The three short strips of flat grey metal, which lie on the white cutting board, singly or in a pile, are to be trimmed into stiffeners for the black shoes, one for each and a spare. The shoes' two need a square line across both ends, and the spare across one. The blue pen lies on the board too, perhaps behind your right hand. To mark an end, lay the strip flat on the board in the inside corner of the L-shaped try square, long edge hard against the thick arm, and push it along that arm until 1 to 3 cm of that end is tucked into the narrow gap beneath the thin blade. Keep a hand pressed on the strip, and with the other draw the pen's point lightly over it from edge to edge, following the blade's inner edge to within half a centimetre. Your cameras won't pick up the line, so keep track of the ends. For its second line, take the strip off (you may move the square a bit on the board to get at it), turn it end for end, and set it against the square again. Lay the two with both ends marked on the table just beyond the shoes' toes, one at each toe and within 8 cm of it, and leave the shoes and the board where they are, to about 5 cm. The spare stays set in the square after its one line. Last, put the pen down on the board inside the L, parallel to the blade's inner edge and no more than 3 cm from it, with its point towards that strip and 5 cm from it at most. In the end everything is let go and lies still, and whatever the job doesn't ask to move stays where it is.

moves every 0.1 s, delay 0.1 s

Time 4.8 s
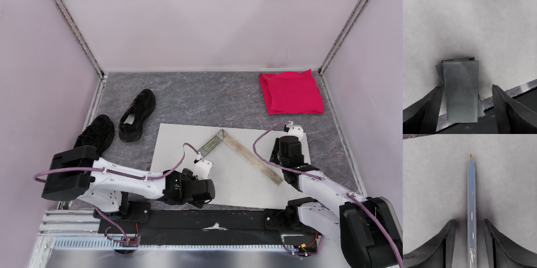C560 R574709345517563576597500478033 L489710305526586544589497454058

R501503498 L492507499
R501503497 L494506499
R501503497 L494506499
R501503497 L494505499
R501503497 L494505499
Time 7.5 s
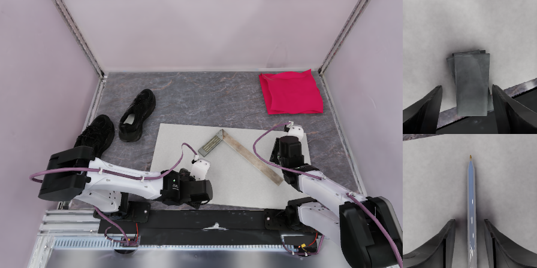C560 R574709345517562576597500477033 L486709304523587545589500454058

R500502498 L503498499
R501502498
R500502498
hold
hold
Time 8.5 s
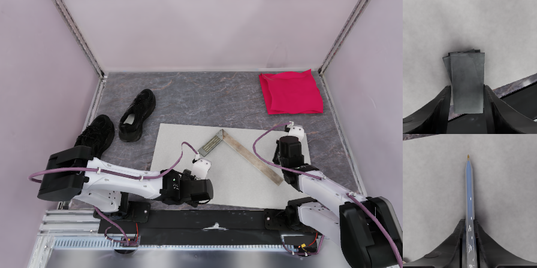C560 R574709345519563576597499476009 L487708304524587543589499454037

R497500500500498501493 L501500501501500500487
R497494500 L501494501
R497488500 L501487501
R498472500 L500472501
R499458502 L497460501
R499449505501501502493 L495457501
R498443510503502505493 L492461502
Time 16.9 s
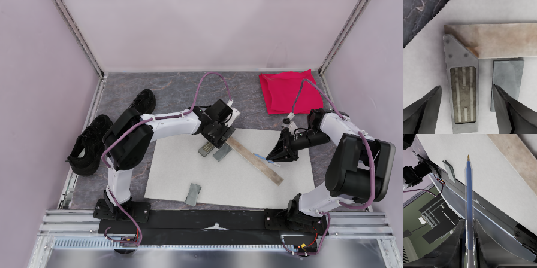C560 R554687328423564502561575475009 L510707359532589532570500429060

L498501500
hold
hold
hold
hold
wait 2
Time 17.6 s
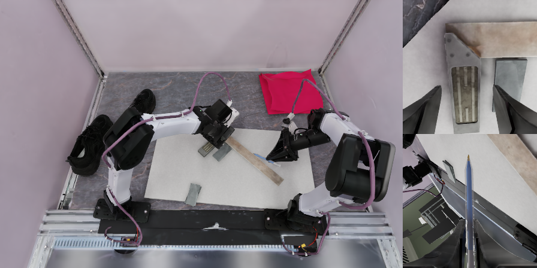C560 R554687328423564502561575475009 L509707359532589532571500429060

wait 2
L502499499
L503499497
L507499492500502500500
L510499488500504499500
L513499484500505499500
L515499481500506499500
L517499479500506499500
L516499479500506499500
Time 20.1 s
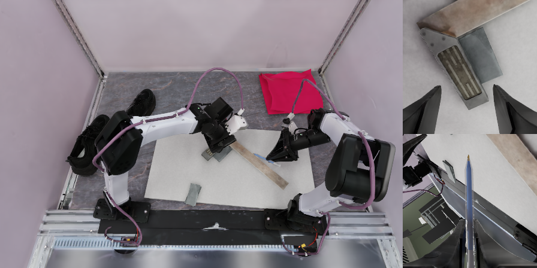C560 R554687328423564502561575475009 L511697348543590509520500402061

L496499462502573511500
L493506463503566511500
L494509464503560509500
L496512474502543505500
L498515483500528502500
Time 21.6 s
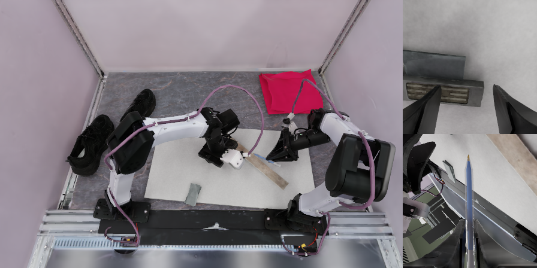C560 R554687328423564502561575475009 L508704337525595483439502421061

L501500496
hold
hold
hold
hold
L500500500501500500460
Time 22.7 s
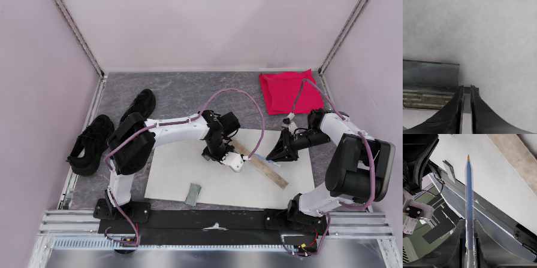C560 R554687328423564502561575475009 L509706335525595481437501422002

L502506498
L501508499
L501510500
L501512501
L502512501
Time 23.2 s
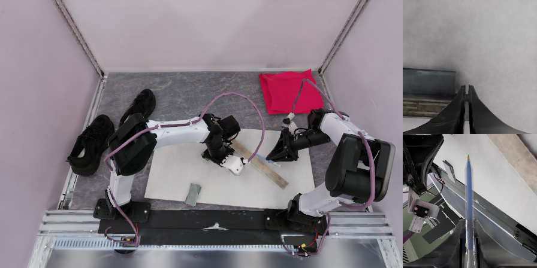C560 R554687328423564502561575475009 L509708333525595481437501423002

L502510502
L502506501
L501503501
L500502501
L500502501
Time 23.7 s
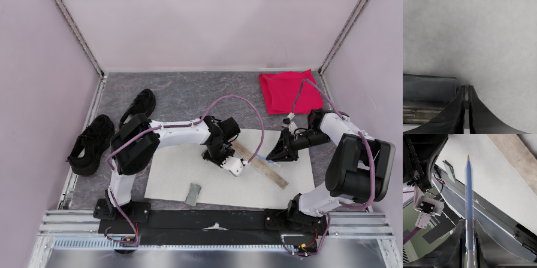C560 R554687328423564502561575475009 L509711334525595481437501423002

L500502501
L500502501
hold
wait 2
L499501501
L499502501
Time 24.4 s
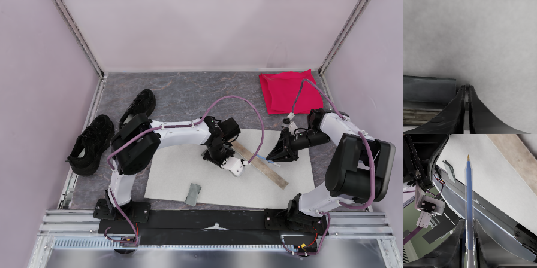C560 R554687328423564502561575475009 L510711334525595481437501422002

L499503501
L499504501
L499504501
L499503501
L499503501
L499503501
L499503501
L499503501
L499503501
L499503501
L499503501
L499503501
L499503501
L499503501
L500503501
L499502501498499499500
L499500501495498497500
L500498501490497494500
L501496498486496492500
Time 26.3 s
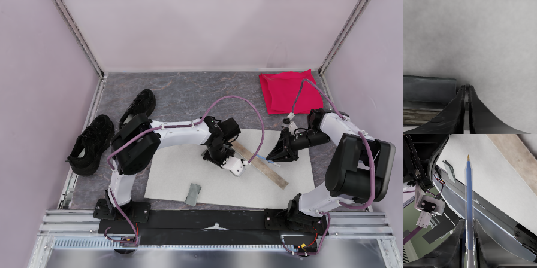C560 R554687328423564502561575475009 L510711334526595481438501422002

L501495498486496492500
L501495498489497493500
L501496497492498496500
L501496497494499497500
L501496497495499497500
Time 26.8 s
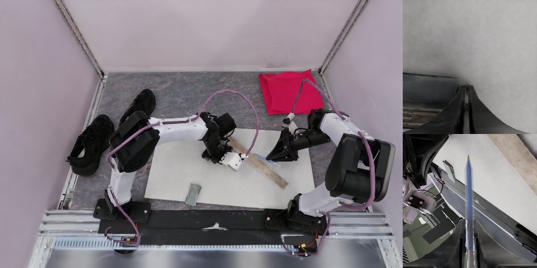C560 R554687328423564502561575475009 L510711334532591473441497420002

L501496497495499497500
L501496497496499498500
L501496497497500499500
L500496498
L499497499
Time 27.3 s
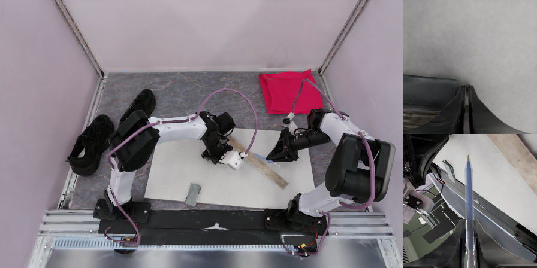C560 R554687328423564502561575475009 L510711333534589470441495419002

L499497501
L500497502
L500497502
L501497502
L502497503
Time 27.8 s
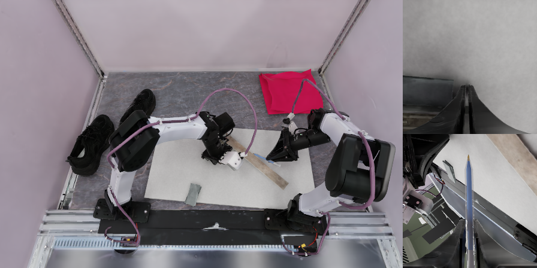C560 R554687328423564502561575475009 L509711333533589469441494419002

L502497503
L503497503
L503497503
L502498502
hold
hold
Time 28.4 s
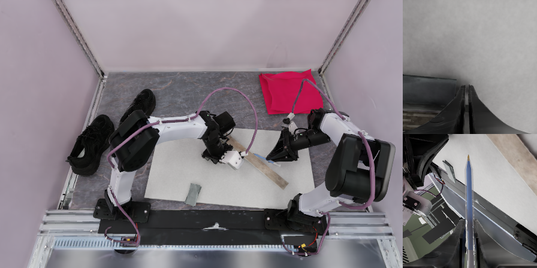C560 R554687328423564502561575475009 L510710333534589469441495419002

hold
L499501501503501501500
L499502500504501502500
L499502500505502503500
L499502499506502503500
L499502499505502503500
L500501498503502502500
L500501498
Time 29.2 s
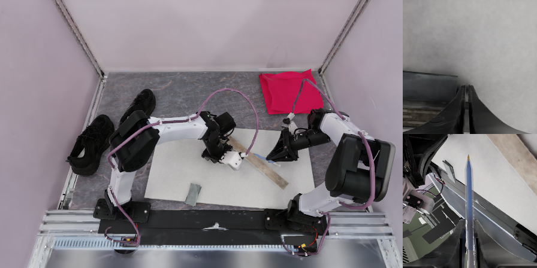C560 R554687328423564502561575475009 L509710334531591473441496419002

L500501498
L500500498
L500500498
L500500498
hold
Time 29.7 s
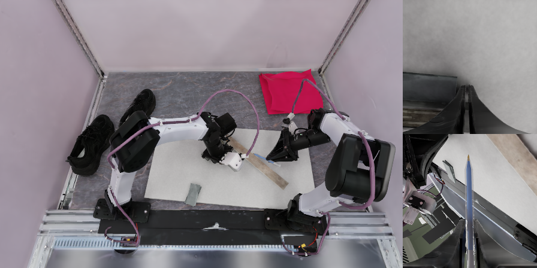C560 R554687328423564502561575475009 L510711334531591474440497420002

hold
hold
L500500499500500500540
L500500499500500500540
L500500499500500500540
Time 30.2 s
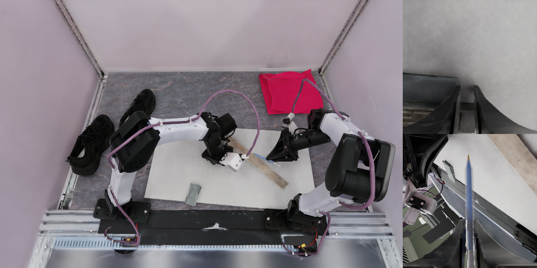C560 R554687328423564502561575475009 L509711334530592473440496420040

L500500500500500499528
L500500501500500499522
L501500501501500499510
hold
hold
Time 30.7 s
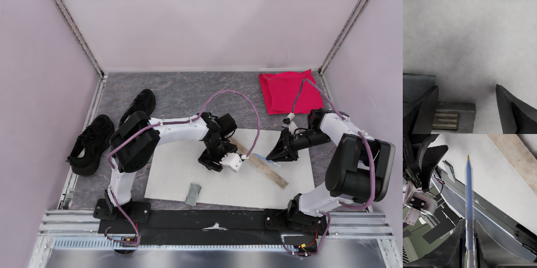C560 R554687328423564502561575475009 L509710333530592473440496420067

hold
hold
hold
hold
hold
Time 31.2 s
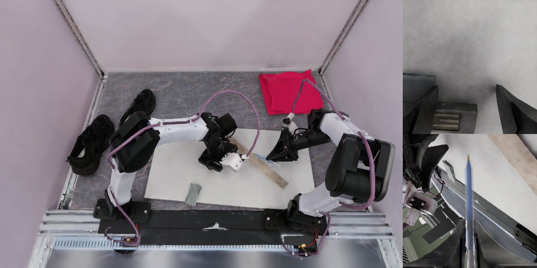C560 R554687328423564502561575475009 L510711334531592474440497420067

L498496499500500500493
L497491497500500500493
L496477497502500497495
L497462496503500494500
L499453497505500492500
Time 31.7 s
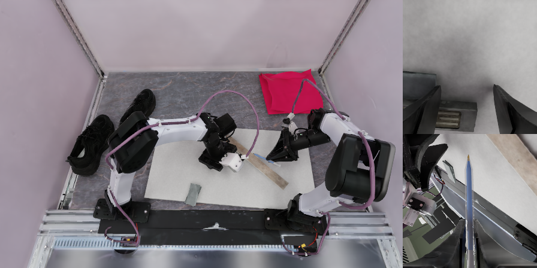C560 R554687328423564502561575475009 L509707334533591476440500420061

L502452499505500491500
L500469498502499495500
L499484497500498498500
L500495502496488499500
L502497508494478497500
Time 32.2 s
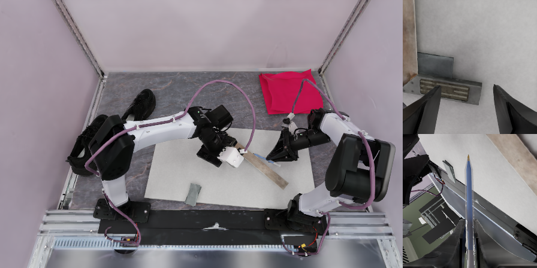C560 R554687328423564502561575475009 L510696334542589482441511420061

L505497518491461493500
L508495527490447489500
L511492536490437484500
L514490541492431481500
L516488542495429478500
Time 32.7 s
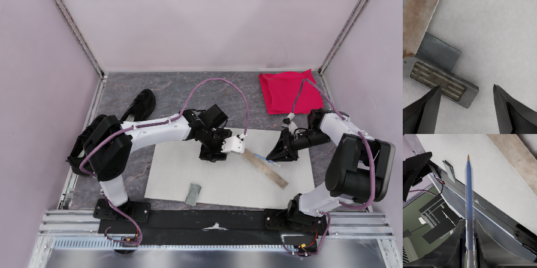C560 R554687328423564502561575475009 L510698340554584499491505400061

L518487544498427477500
L516490542501434479500
L515492539503441481500
L512500528502458487500
L509509519500471492500
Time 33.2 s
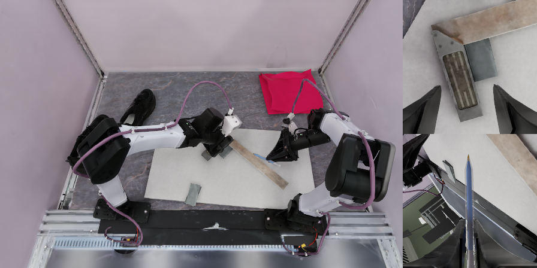C560 R554687328423564502561575475009 L513698351553575539559501419061

L505517513498482497500
L502525508497489501500
L502521505498493502500
L503513504499495501500
L504507504500496499500
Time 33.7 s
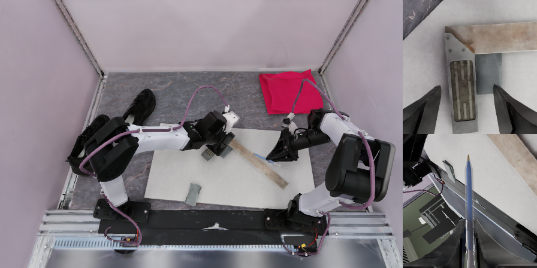C560 R554687328423564502561575475009 L513702353548576544568499427061

L505506504500497499500
L505506503500497499500
L504506503
L503505503
L503502502
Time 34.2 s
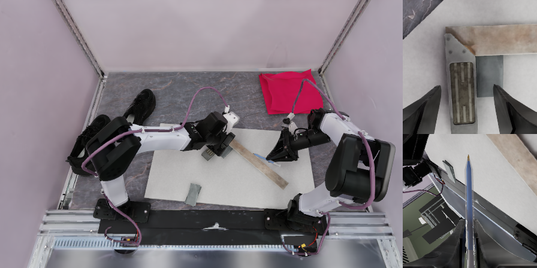C560 R554687328423564502561575475009 L513704354547576545570499429061

L503499502
L502498502
L502498502
L502498501
L501498501
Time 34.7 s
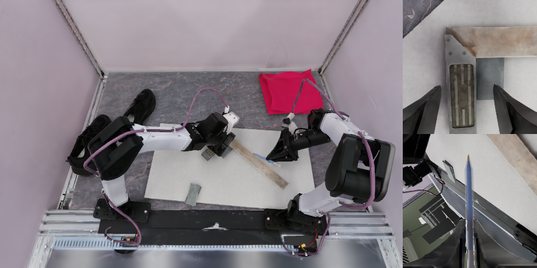C560 R554687328423564502561575475009 L514704354547575546571499430061

L501498501
L501498501
L501498501
L501498501
L501498501
L501498501
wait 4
R494501503 L499502500
R489501506499500499493 L499503501
R476502514497501497493 L498507502499499502500
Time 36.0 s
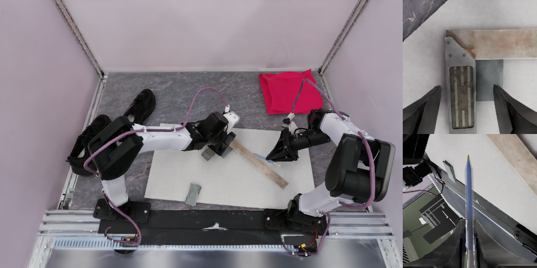C560 R553687329423564502561575474009 L514704354547575546571499430061

R465503520495501496493 L497510502498499502500
R457504527494502494493 L497511502498499503500
R455505534494504493493 L496511501498499503500
R459506535493505493493 L497510500498500502500
R463507533493506494493 L497510499498500503500
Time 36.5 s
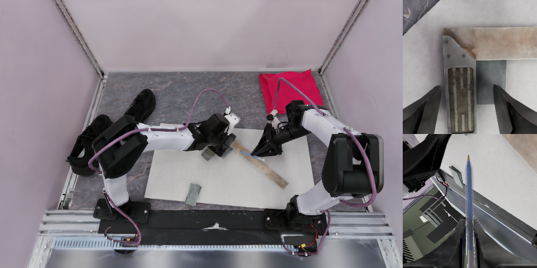C560 R538688335427568494566569470009 L514708354545577545571499430061

R475506526495506495493 L497509499
R483505519497505496493 L497508499
R492504512499503497493 L497506500
R495503509 L497506499
R496504507 L497506499
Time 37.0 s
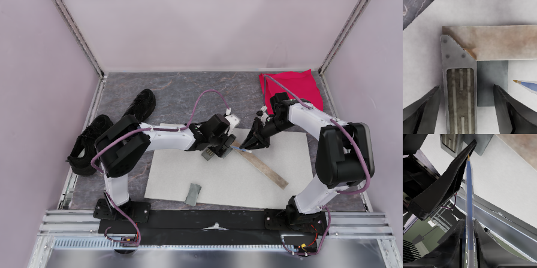C560 R532688340429570493567564462009 L514709354545578544571499430061

R496504506 L497506499
R497504506 L497505500
R497503506 L497505499
R497502505 L497505499
R498501503 L497505499
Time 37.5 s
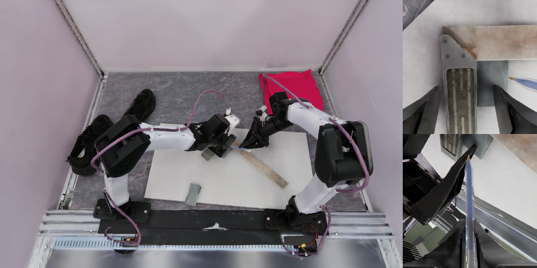C560 R531689341429571493567564462009 L514709354545578544571499430061

L497505499
L497505499
L497505499
L497505499
L497505499
R499502501 L497505499499499501487
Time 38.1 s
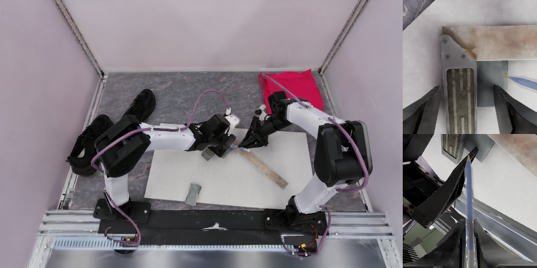C560 R531689341430571494568564464009 L514709354545578544571499430061

R497504502 L497504499499499501487
R494508503 L496504499499499502491
R492512504 L495504498
R493512505 L495504498
R495513505 L495504498
